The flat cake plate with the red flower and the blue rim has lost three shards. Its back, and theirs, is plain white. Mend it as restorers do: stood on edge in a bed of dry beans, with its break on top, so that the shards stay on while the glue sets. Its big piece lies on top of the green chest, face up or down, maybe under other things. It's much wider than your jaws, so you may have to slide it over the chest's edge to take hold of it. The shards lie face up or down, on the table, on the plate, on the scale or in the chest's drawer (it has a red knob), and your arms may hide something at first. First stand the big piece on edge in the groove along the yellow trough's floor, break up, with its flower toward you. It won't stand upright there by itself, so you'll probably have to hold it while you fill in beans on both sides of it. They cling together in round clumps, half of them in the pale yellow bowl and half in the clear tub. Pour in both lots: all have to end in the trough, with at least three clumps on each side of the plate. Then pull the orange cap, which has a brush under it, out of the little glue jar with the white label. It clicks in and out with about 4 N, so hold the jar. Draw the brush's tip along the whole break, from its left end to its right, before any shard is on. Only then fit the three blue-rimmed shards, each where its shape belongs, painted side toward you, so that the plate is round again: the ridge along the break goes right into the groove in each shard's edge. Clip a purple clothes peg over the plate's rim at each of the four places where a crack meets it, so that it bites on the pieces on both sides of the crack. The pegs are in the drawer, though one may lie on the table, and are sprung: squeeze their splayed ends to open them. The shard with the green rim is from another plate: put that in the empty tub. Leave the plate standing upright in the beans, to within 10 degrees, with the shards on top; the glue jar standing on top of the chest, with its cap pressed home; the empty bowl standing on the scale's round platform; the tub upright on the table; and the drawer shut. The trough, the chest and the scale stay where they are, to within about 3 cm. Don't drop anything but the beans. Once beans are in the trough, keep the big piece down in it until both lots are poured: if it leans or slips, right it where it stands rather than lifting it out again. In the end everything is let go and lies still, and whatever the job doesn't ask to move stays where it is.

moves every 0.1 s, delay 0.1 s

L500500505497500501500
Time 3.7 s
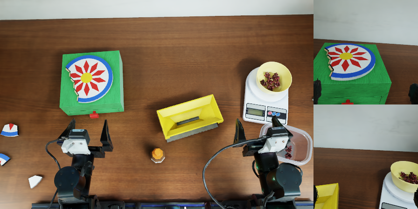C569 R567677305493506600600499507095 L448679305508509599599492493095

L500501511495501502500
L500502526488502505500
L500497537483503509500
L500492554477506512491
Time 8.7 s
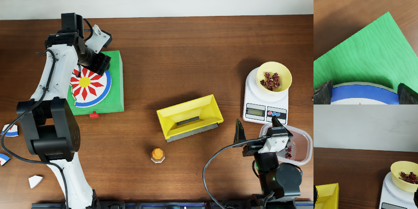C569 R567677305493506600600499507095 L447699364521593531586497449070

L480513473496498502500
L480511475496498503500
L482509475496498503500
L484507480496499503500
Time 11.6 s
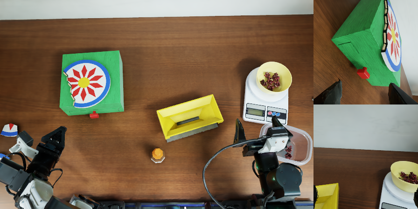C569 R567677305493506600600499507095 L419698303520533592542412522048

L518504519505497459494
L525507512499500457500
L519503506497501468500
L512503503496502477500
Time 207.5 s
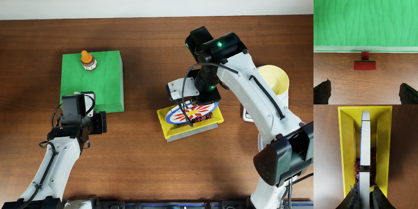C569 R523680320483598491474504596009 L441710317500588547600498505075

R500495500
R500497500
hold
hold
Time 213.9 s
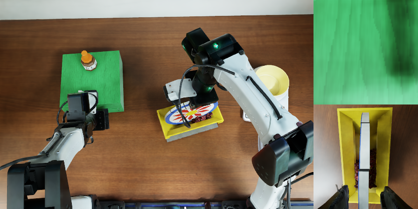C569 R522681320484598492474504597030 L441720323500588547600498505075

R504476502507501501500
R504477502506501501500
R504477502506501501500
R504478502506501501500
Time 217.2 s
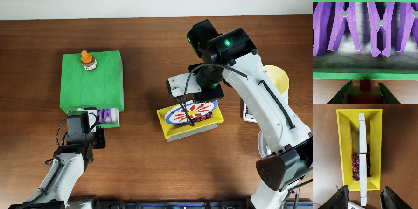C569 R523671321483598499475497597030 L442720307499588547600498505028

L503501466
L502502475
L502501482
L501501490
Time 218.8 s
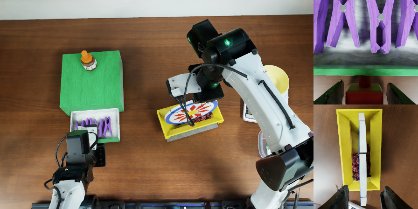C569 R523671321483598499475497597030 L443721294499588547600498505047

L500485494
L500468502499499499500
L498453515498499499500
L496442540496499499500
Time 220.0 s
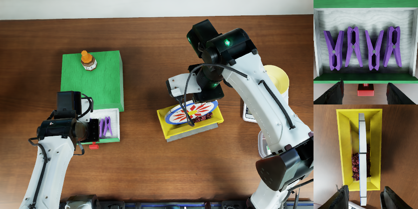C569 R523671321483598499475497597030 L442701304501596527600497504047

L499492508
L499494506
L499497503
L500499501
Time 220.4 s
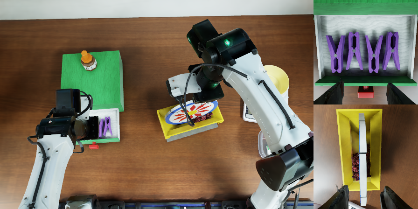C569 R523671321483598499475497597030 L442700306501596528600497505047

L500499501
hold
hold
hold
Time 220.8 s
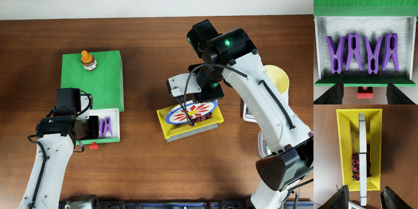C569 R523671321483598499475497597030 L442699306501596528600497505047

hold
L496506504501500500493
L493511509503500501493
L489519514504500501480
L486525510503500501483
L486530503500500501493
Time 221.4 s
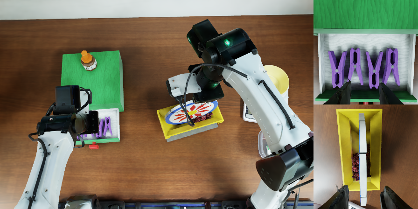C569 R523671321483598499475497597030 L441700312500594535600497506028

L489528500
L492522497499502500500
L495520496
L497519495
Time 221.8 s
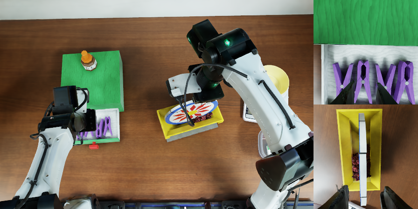C569 R523671321483598499475497597030 L437706316499593537600499507024

L499520495497501499500
L499520493497501499500
L499518493
L499518493
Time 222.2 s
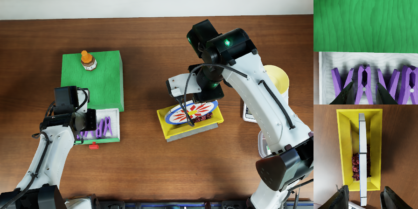C569 R523671321483598499475497597030 L437709317499593537600499506024

L499518494
L499516492
L499513491
L499511491
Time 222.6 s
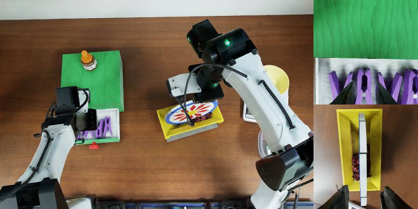C569 R523671321483598499475497597030 L437711318499593537600499506024

L500511491
L499511491
L499511491
L500508493
L501504497
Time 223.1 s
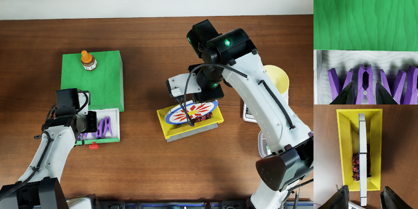C569 R523671321483598499475497597030 L436713316499593536600499506024

L501502499
hold
hold
hold
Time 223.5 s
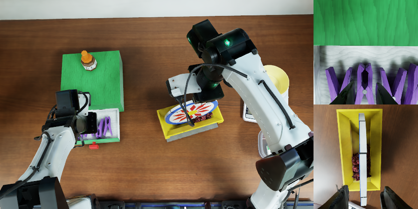C569 R523671321483598499475497597030 L436714316500593535600498505024

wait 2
L500501500
L499503500499499500500
L499507500
L499509500498499499500
L500507499
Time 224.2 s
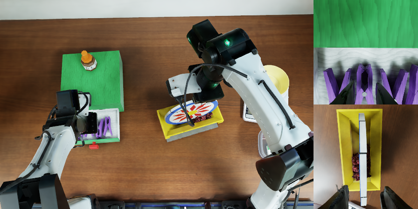C569 R523671321483598499475497597030 L436715316500594535600498505024

L500507499498499499500
L500506501498499500500
L500508500
L500508501498499500500
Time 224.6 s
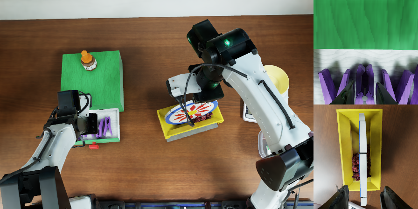C569 R523671321483598499475497597030 L436718315500595532600498506024

L500507501498499500500
L500506500
L500502502
hold
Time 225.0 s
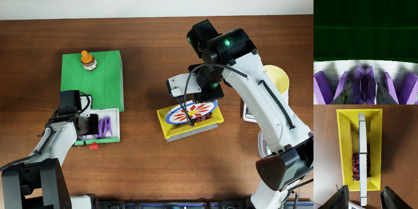C569 R523671321483598499475497597030 L436721315501595530600497506024

hold
hold
hold
hold
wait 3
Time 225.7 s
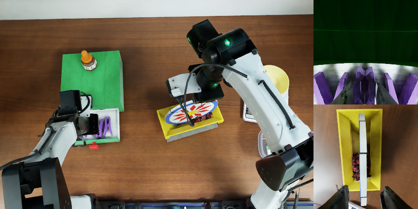C569 R523671321483598499475497597030 L436721315501595530600497506024

hold
hold
hold
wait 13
L500499501500501500489
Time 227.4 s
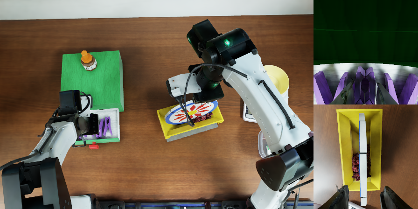C569 R523671321483598499475497597030 L436721315501595530600497507024

L500499501500501500489
L500499501500500500493
L500499500500500500494
L500500500500500500494
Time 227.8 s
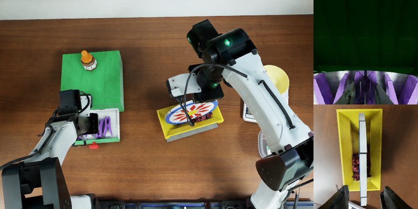C569 R523671321483598499475497597030 L436720316501595530600497507019

L500500499500500500504
L500494499501500500500
L500488499503500500500
L500474500504500500500
L500462501506500501500
L500465504506500501500
L500475504505500501500
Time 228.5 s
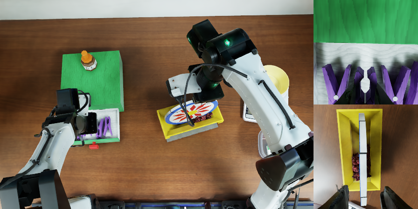C569 R523671321483598499475497597030 L436714315500595532600498507019

L501484498502501500500
L503486494
L510469495501507500500
L517453496501511500500
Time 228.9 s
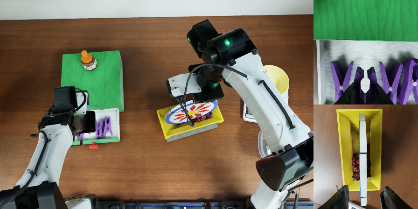C569 R523671321483598499475497597030 L437709314500595531600498506019

L524449521502517500500
L527455543503520500500
L525476557500520499500
L523494557497518498500
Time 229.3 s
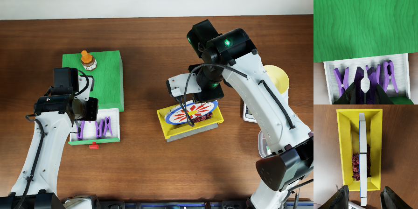C569 R523671321483598499475497597030 L442693323503595532600500492019

L518509548497514498500
L515515538498511498500
L511515520499508498500
L509512510500506498500
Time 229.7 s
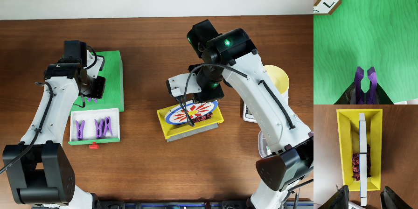C569 R523671321483598499475497597030 L446696338506596528598499480019

L508505502500504498500
L508503500500504497500
L508503499500503497500
L507504499500503497500
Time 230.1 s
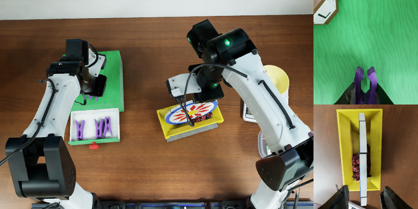C569 R523671321483598499475497597030 L446697340507596528598500478019

L507504498499503498500
L507504497499503498500
L506504497499502498529
L504504497499502498529
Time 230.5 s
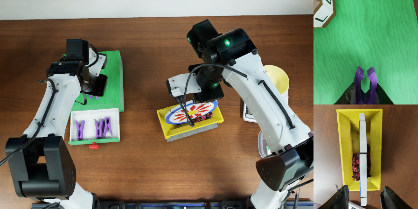C569 R523671321483598499475497597030 L447697341508595529597499477026

L502504497499501499515
L501504497
L500504497
L500503498
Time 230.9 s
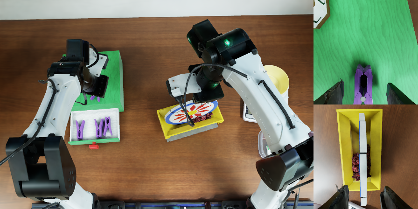C569 R523671321483598499475497597030 L448698340510595529597497476047

L500495498501500500500
L500488498503500499500
L498484493512500497500
L497480488521500495500
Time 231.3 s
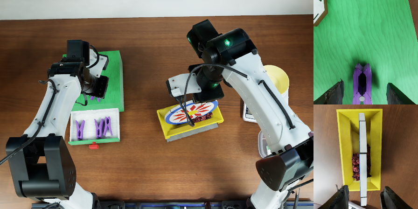C569 R523671321483598499475497597030 L448698340510595530597497475047

L496479482529500493500
L492483479534499492500
L492493477529499492500
L495501477524500492500
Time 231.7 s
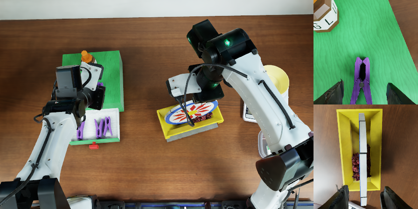C569 R523671321483598499475497597030 L447695336516578561597500475047

L498505486514501494500
L499509491505501496500
L499507498502500498500
L497506500
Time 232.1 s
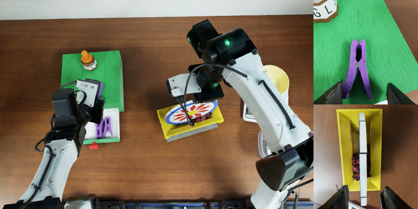C569 R523671321483598499475497597030 L448698332521566572596499473047

L496505499
L495502499
L495499500
L495498501
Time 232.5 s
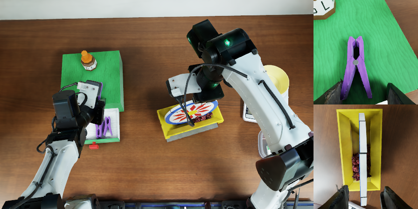C569 R523671321483598499475497597030 L448700331521566572596498473047

L495498500
L495498500
L496498500
L497498500
L498498500
hold
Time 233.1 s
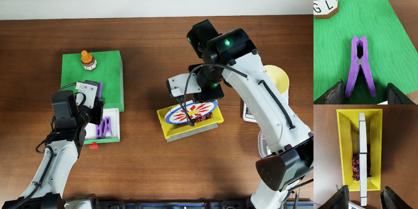C569 R523671321483598499475497597030 L447700331521566572597498474047

hold
hold
hold
R506498498 L500499500501500500461
R511496496500502500500 L500499500501500500461
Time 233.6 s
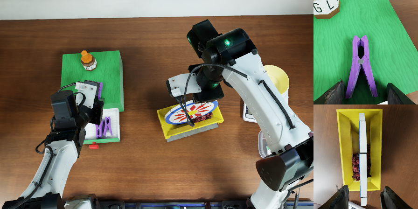C569 R523671321483598498475497597030 L446700331521566572597498474036

R526491490500505500500 L500499500500500500483
R538484485501507500500 L500499500
R546483489502509501500
R547487496503509501500
